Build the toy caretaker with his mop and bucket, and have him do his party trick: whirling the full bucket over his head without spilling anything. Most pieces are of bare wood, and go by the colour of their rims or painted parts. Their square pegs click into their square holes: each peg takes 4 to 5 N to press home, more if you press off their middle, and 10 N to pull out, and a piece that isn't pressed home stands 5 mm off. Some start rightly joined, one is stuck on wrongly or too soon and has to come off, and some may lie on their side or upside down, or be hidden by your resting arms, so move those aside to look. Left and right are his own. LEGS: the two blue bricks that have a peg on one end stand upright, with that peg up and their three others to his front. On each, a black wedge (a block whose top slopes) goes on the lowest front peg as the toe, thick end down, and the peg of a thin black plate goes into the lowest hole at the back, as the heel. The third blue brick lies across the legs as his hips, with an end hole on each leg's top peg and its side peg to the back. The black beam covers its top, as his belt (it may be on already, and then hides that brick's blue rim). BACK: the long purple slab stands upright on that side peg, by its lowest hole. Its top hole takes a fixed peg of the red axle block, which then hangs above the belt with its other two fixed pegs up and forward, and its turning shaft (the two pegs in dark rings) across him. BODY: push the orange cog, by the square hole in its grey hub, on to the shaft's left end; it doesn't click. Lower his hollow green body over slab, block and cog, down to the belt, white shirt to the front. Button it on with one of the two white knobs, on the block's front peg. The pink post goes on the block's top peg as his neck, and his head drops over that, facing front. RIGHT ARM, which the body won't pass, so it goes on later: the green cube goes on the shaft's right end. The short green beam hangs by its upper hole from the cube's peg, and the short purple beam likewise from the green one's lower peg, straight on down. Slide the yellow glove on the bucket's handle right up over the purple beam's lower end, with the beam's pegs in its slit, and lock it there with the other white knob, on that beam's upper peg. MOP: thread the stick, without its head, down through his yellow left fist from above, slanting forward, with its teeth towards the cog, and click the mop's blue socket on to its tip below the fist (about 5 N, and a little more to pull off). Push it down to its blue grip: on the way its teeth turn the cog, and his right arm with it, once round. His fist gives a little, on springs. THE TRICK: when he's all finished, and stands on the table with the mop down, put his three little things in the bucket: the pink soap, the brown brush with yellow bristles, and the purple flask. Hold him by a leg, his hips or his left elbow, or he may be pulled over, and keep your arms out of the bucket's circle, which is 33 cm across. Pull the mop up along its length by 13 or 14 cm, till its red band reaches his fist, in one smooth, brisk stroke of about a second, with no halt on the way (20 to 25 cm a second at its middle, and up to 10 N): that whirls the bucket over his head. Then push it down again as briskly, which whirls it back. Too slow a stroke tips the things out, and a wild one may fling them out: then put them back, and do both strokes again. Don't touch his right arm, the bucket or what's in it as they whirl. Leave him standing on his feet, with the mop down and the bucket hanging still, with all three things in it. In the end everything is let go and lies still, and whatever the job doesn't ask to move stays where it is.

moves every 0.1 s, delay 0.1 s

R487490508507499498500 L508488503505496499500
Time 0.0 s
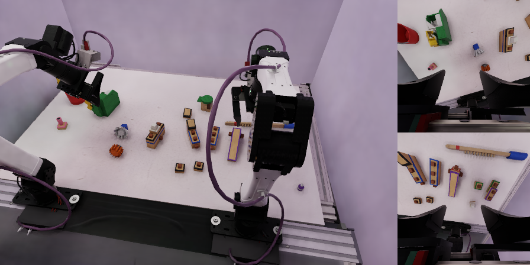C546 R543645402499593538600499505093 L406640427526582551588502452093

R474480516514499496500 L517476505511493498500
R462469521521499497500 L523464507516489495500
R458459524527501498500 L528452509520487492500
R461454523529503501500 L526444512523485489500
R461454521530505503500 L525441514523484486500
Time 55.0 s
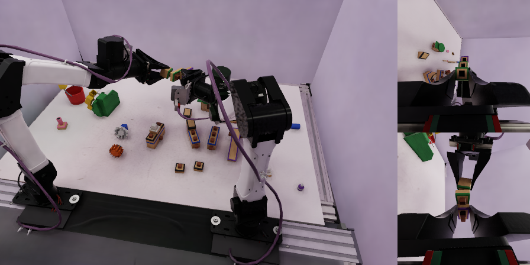C546 R482627443418499557511401513031 L471625448570528566530405508031

R502509501496501499490 L515498490490521480490
R501507501497500499490 L515500490490521480490
R499503499498499499490 L515500488492518485490
R497500498500498500490 L514501487495514490490
R493497496501496500490 L515500482497512494490
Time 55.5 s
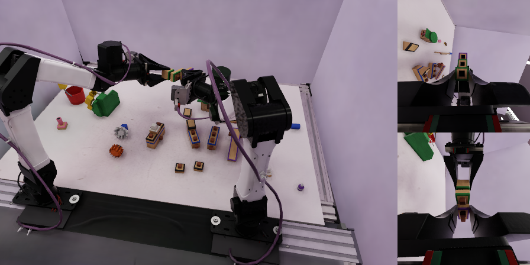C546 R483628443419499558511402514031 L473628449583521552514403517031

R491495494502495500490 L517501478498513496490
R490495494502495500490 L517502477498513497490
R490496494501495500490 L519503475498514498490
R489496494501495499490 L520503472498515498490
R488497494501494499490 L522502470498516498490
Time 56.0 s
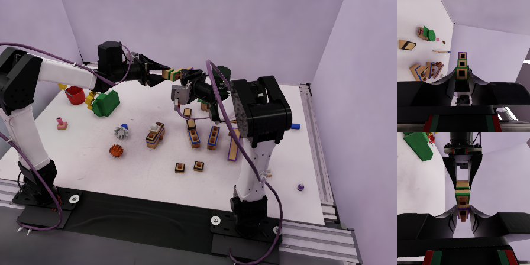C546 R482627443418499558512402514031 L473627448584520551513402517031

R487497493501494499490 L523502468498517498490
R487497493501494499490 L524502465498518497490
R486497493501494499490 L525502463498519497490
R486497493501494499490 L525502463498518497490
R487497494501494499490 L524502466498517498490
R488497494501495499490 L523501467498517498490
R488497494501495499490 L523502467498517498490
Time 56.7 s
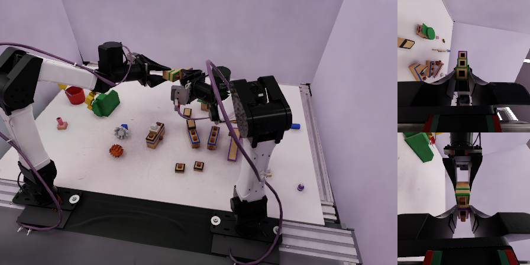C546 R482628442418499557511402514031 L474628447585520549513402517031

R488496494501495499490 L523502467498517498490
R488496494501495499490 L523501467498517498490
R488496494501495499490 L523501467498517498490
R488496494501495499490 L523501467498517498490
R488496494501495499490 L523501467498517498490
R491497495501496500490 L517501475499513498490
R494499497501497500490 L512501484499508499490
R496499498500499500490 L507500491500505499490
R498500499 L503500496500502500490
R499500499500500500490 L501500499500501500490
R501501500 L499500502500499500490
R502501500 L497500505500497500490
R503501500500501500490 L495500508500496500490
R504501501 L493500510501495500490
R505500501 L492500512501494500490
R506500501500502500490 L491500513501493501490
R507500502 L491500515501493501490
R507500502 L491500515501493501490
R507500501 L491499515501493501490
R507500501 L491500515501493501490
R507500501 L491499515501493500490
R507500501 L491499515501493500490
R507500501 L491500515501493500490
R506500501 L491500515501493501490
R505500501 L491499514501493501490
R504500501 L491499515501493501490
R504500501 L491499515501493500490
R504500501 L491499515501493500490
R504500501 L491499515501493500490
R504500501 L491499515501493501490
R504500501 L491499515501493501490
R504500501 L491499514501493501490
R504500501 L491499514501493501490
R503500501 L491499514501493501490
R503500501 L491499515501493500490
R503500501 L491499515501493500490
R503500501 L491499514501493500490
R503500501 L491499514501493501490
R503500500 L491499514501493501490
R501500500 L496500507500496500490
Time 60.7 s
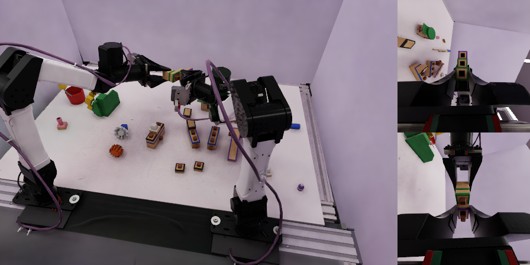C546 R482628442418499557512402514031 L474628447585520549513402517031

R499500499 L500500500500500500490
R499501500500500500519
R500500500500500500519
R499500500500500500517
R497497500
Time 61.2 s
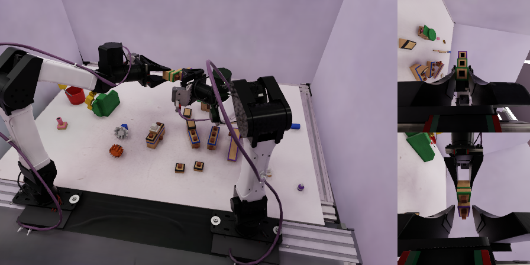C546 R483629442418499557511402515048 L474628448584521551513402517031

R495496499 L500499498
R495496499 L500499498
R495496499 L501499498
R505496493 L501499498
R516496487 L501499497
R525497479497500503500 L501499497
R528493475495501506500 L501499497
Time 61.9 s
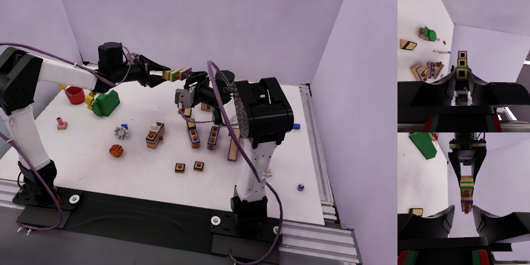C546 R488631441420501559511402517049 L473628449583521551513402518031

R516492480490501511500 L501499497
R505495488485501514500 L501499498
R497499495481502516512 L501499498
R496504498478504518512
R497506497477505518509
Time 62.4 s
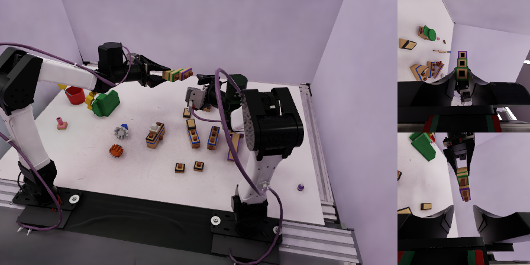C546 R495630435422500563526408531061 L474628448584521551513402518031

R498506498477507519500
R498507497477507519500
R496506497477508520500
R495506496477507520500
R494505497478508520500
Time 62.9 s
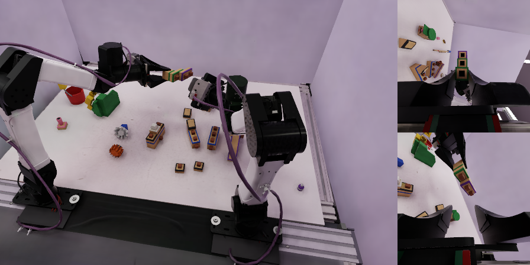C546 R497633434429501570547427549061 L474628448584520550513402518031

R494505497478508521500
R493505496478508521500
R491504496479508522500
R490503496479508522500
R489501496480509522500
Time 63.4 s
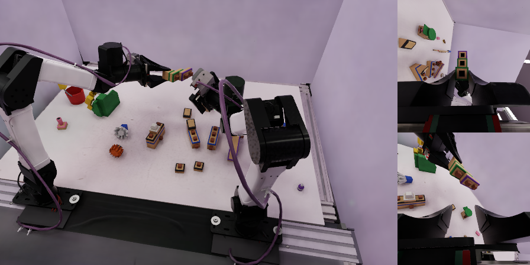C546 R497635432436504577567453558061 L474628448584520550513402518031

R488500496480509522500
R487499496481509522500
R486498497482510523500
R485497497482510523500
R484495497483510523500
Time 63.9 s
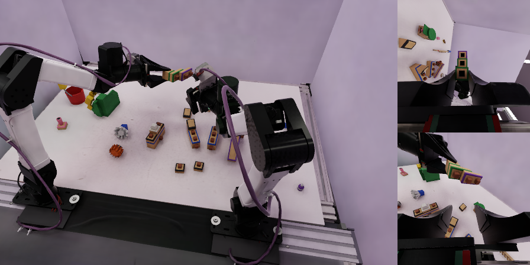C546 R493637430443507582581485557061 L474628448584520550513402518031

R483492497484511523500
R482488498485511523500
R480485498486512524500
R479482499487512525500
R479477500489513525500
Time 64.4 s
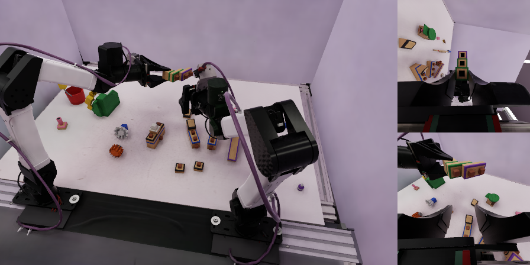C546 R488639427452514586587517546061 L474628448584520550513402518031

R479472501490513526500
R479469501491514526500
R480468500492514526500
R481469499492514527500
R482471499492515527500
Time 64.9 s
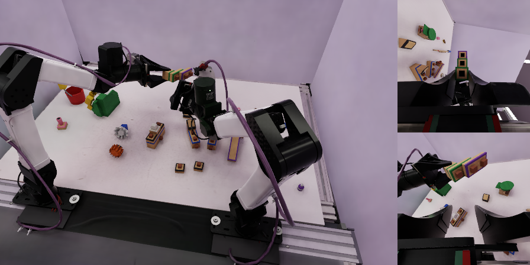C546 R482637425461517590584546528061 L474628448584520550513402518031

R484471500493515527500
R485470501494515527500
R487470502495515528500
R488471503495515528500
R489472505496515528500
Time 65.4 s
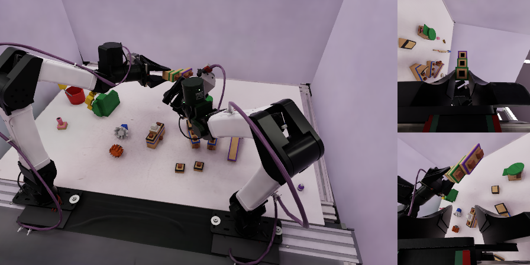C546 R478634424471518594573568510061 L474628448584520550513402518031

R490472506496515528500
R491475508497515528500
R492479510497515528500
R493483512497515527500
R494485513497515527500
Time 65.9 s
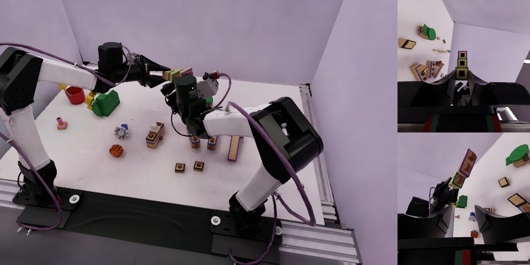C546 R478630425483518597547588492061 L474628448584520550513402518031

R495484514498515528500
R496483515499515528500
R496484514500514526500
R496485514501513524500
R495485511502510521500
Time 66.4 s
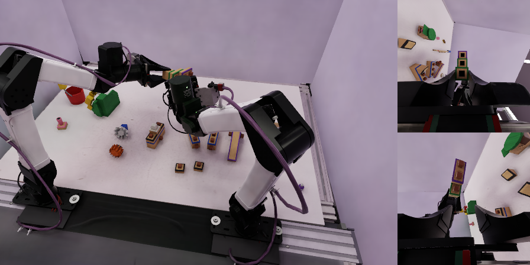C546 R479630430495520598517597481061 L474628448584520550513402517031

R495485511502510520500
R495483511503510520500
R494482511504509519500
R493483508504507514500
R492484506504504509500
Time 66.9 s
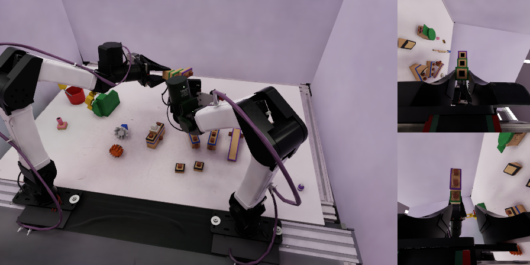C546 R481630432502521598498598479061 L474628448584520550513402517031

R491483504504502506500
R489482504504501504500
R489483503504501503500
R489483503504501502500
R489484503504500502500
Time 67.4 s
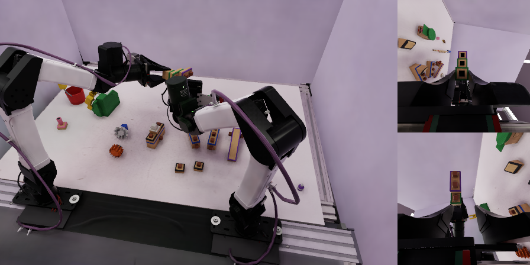C546 R482630433504521598492598480061 L474628448584520550513402517031

R489484503504500502500
R488484503504500502500
R488485503504500502500
R488484503504500501500
R488484503504500501500
R489485503504500501500
R488485503504500501500
R488485503503500501500
R488485503503500501500
R488486503503500501500
R489487502503500501500
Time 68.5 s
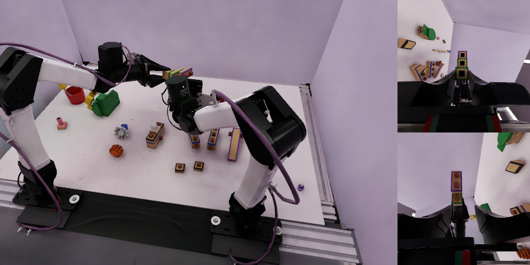C546 R482629433504520598491598481061 L474628448584520550513402517031

R489487502503500501500
R489487502503500501500
R489488502
R489487502
R489487502503500501500
R489487502503500501500
R489487502
R489487502
R490488502
R494492502
R498497501
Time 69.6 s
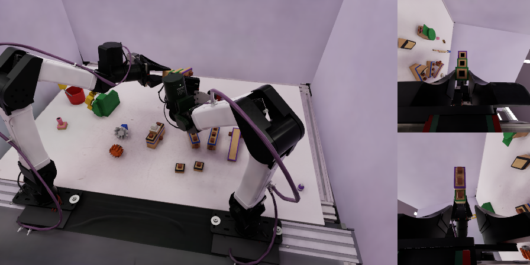C546 R479626433504518598490598483061 L474628448584520550513402517031

hold
hold
hold
hold
R501499508501498500500
R502499514
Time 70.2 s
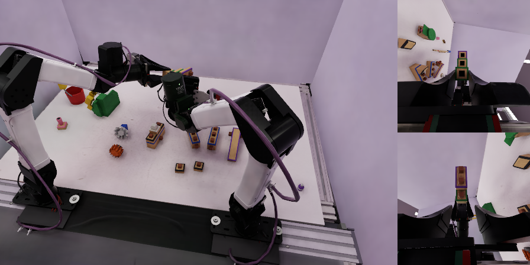C546 R479626434504517598490598483061 L474628448584520550513402517031

R503498517501497500500
R503498518501497500500
R502498516501497500500
R499499514500497500500
R499500512500497499500
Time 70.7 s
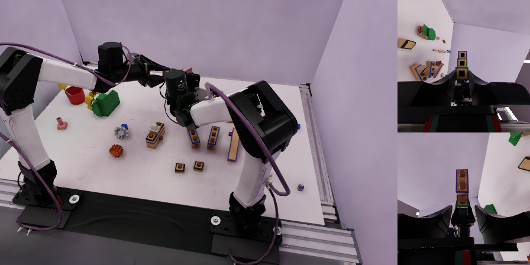C546 R479627439504517599489598484061 L474628448584520550513402517031

R500500511500497499500
R501500511
R501500511
R501500509
R501499506
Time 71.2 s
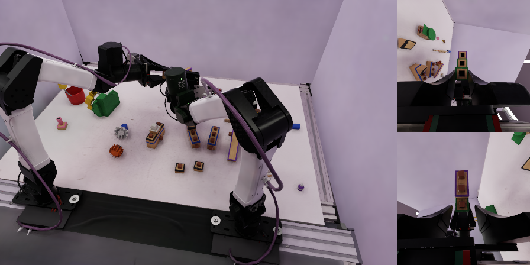C546 R479627442503517599489598483061 L474628448584520550513402517031

R501499503
R502498503
R502498503
R502498503
R502498503
R502498503
R502498502
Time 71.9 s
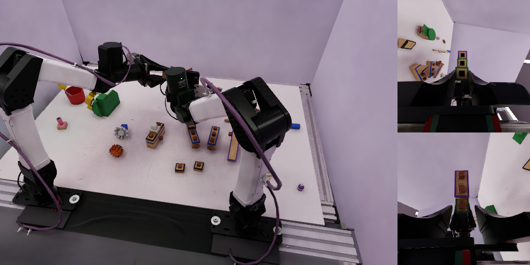C546 R479627443502517599489598483061 L474628448584520550513402517031

hold
hold
hold
R500499500500500500460
R500499500500500500460
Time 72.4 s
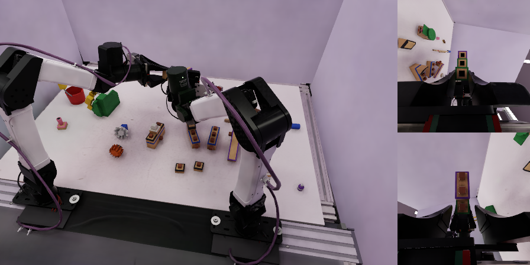C546 R479627443501517599490598483056 L474628448584520550513402517031

R500499500500500500469
R500499500500500500489
R500499500500500500489
R500499500500500500489
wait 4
L500500500500500500519
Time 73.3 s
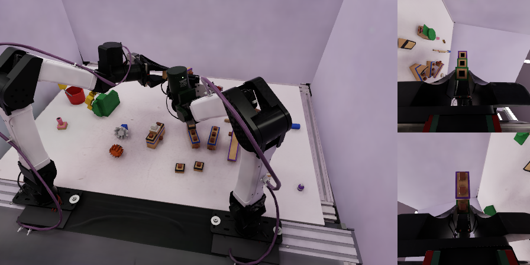C546 R479627443501517599490598483031 L474628448584520550513402517031

L500500500500500500519
L500501500500500500517
hold
hold
hold
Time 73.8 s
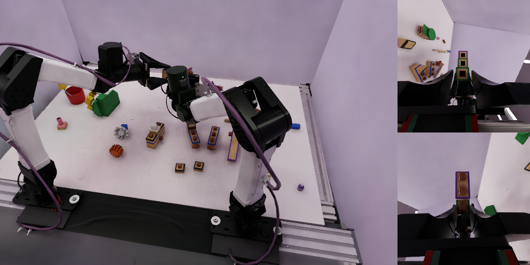C546 R479627443501517599490598483031 L474628448584520550513402518049

hold
L490498494
L480496488
L466491491502498502500
L457490492503497505500
L461494495503498506500
R501504499 L465497506504497510500
R501504499 L470502513503497513500
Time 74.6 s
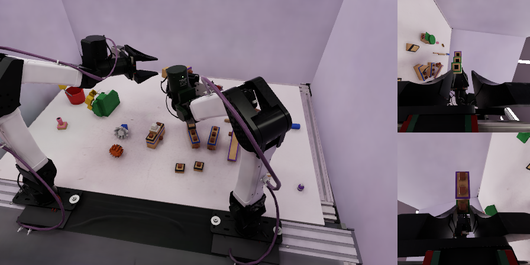C546 R479626443501517599489598484031 L460619450580517557513401512049

R501503499 L472505521503496515500
R501502499 L479501517503498512500
R501503499 L476503517504497514500
R501502499 L473511517503497516500
R501502499 L469512519503495517500
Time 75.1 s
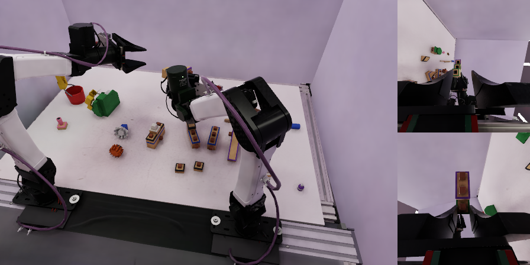C546 R479626443501517599489598484031 L451616457574522563523403508049

R501502499 L463514521504494519500
R501502499 L461520521504493520500
R501502499 L464524518503494520500
R501502499 L462527516502494521500
R501502499 L461528515502494522500
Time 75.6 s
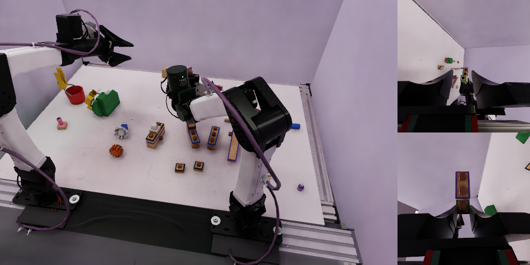C546 R479626443501517599490598483031 L437615465563529572539408503049

R501502499 L463528513501495520500
R501502499 L460529512501494521500
R501502499 L458531511501495522500
R501502499 L461529509500495521500
R501502499 L459529508500496521500
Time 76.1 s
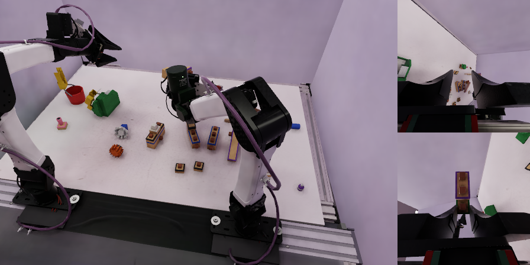C546 R479626443501517599490598483031 L420621470549538579559419503049

R501502499 L458530506499496522500
L461529504499497521500
L458530503498496522500
L457530501497497522500
L459529500497497521500
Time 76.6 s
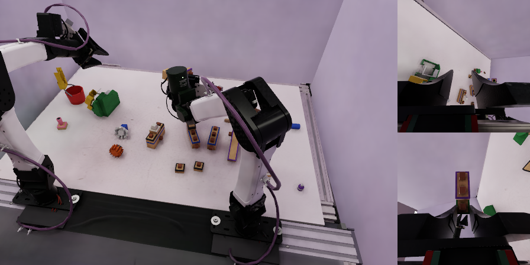C546 R479627443501517598490598483031 L405626472535545582575434505049

L457530498496497522500
L456530496495498523500
L458530494494499521500
L456531492493499522500
L455531491492499522500
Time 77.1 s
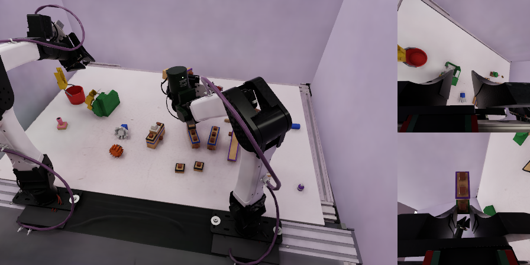C546 R479627443501517598490598483031 L391631472521551583586450509049

L458530490492499521500
L457531489491500521500
L455532488490500521500
L458532487489501520500
L457534488488501520500
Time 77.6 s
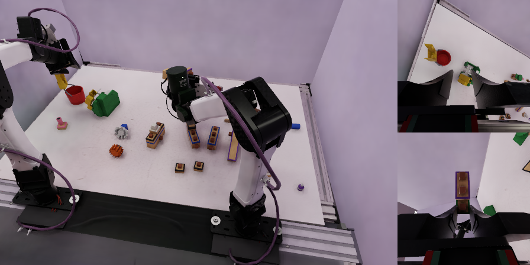C546 R479627443501517598490598483031 L373637470504559581595473514049

L458535489487501520500
L459534490487502519500
L470527492490502514500
L479525499492502510500
L487523504494502507500
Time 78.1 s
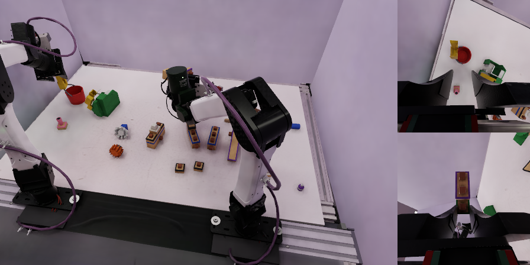C546 R479627443501517599490598483031 L361645468494566575598491516049

L490525508494502506500
L491524509495501505500
L491518509497501504500
L492512510499501504500
L492509509500501504500
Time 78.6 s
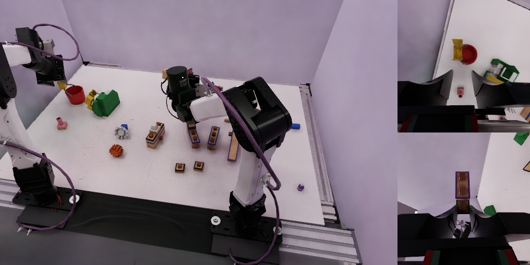C546 R479627443501517599490598483031 L358652470492570571599496515049

L492509509500500504500
L492511508499500503500
L492512508499500503500
L494510506
L495508504
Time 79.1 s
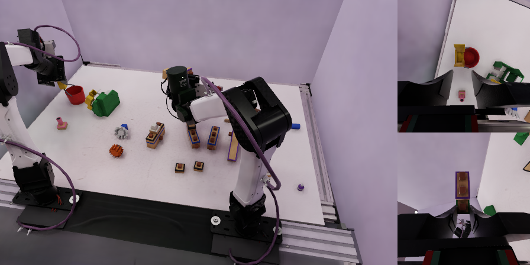C546 R479627443501517599490598483031 L356655472491570571599498515049

L496505502
L496505502
L497505502
L497505502
L497505502
L497505501
L497505501
L497505501
L497505501
L497506501
L497505501
L498505501
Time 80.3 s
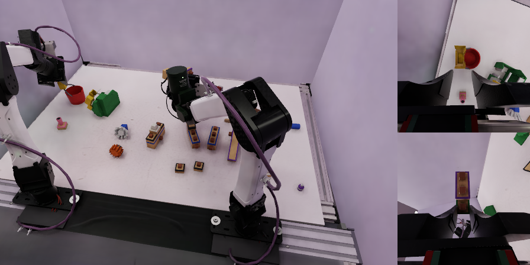C546 R479627443501517599490598483031 L356655473490569571599499515049

L498503501
L498502501
L498502501
L499502501
L499502500
L499502500
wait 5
L497507508
L496510514
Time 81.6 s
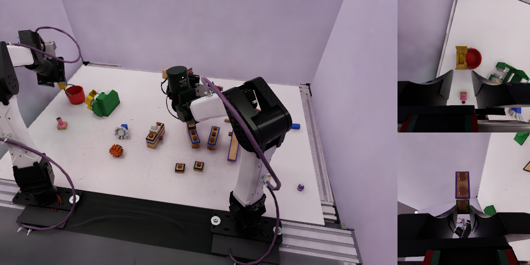C546 R479627443501517599490598483031 L355656473490570571599499515049

L495512518
L496511516
L498508513
L499505511
L499504509
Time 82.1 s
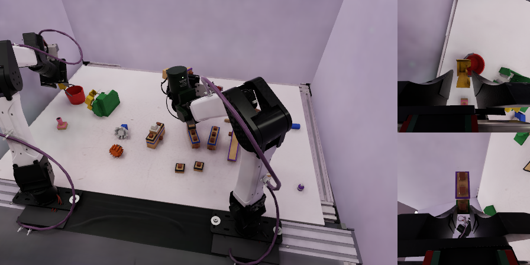C546 R479627443501517599490598483031 L354661479490570570599500515049

L500504508
L500504508
L501505508
L501503507
L502502505
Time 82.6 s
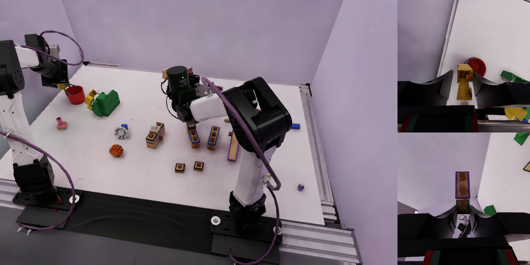C546 R479627443501517599490598483031 L353664482490570571599500515049

L502500503
L503498502
L503498501
L503499501
L503499501
L503499501
L503499501
L503499501
L503499501
L503499501
L503499501
L502499500
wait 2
L500500500500501500461
L500500500500501500461
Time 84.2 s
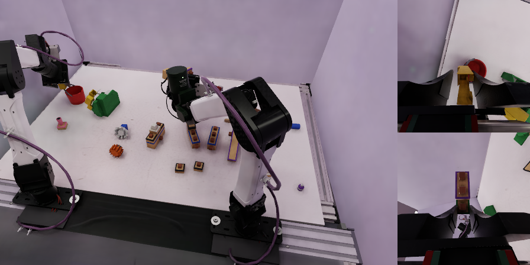C546 R479627443501517599490598483031 L353664482490570571599500515040

L501500500500500500471
L501500499500500500488
L501500499500500500488
L500500499500500500488
L501489498
L502477496
L505455491
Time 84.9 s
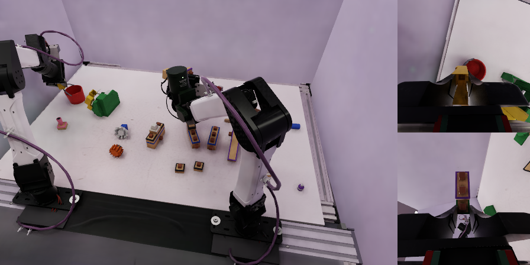C546 R479627443501517599490598483031 L353662483489569571599500515023

L509438483
L520428471498499499490
L531423462497498498490
L541431453495496497490
L544442447492495495490
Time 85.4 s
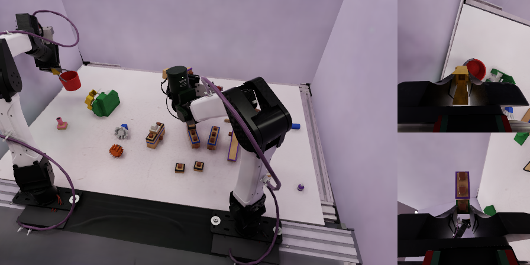C546 R479627443501517599490598483031 L358638479489567574599500515023

L538461444490494495490
L531474444489492495490
L527482445489491495490
L519490456491492496490
L520494457492491496490
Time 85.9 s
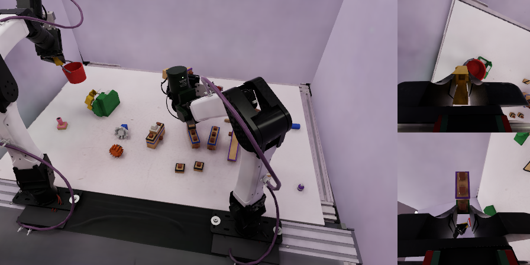C546 R479627443501517599490598483031 L372625464488572568598497520023

L522498456492490497490
L527501450491488496490
L522504456492490497490
L518517454490488497490
L515527454489485498490
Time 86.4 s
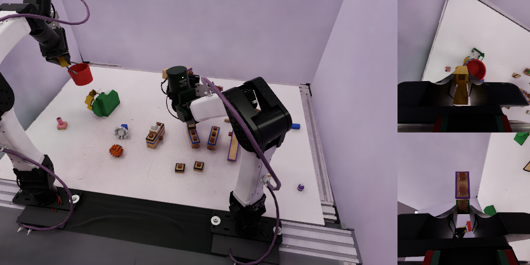C546 R479627443501517599490598483031 L380621455486574566596494527023

L518535450488483499490
L515528458490487500490
L510527459492485501490
L505529460494483502490
L507537454493482503490
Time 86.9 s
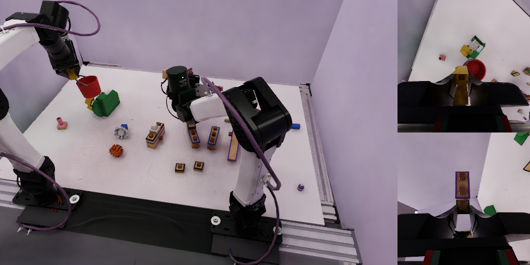C546 R479627443501517599490598483031 L388630443479579557591495541023

L506530461494485503490
L501529461496485504490
L496529460498483506490
L496535452499482507490
L496527461500485507490
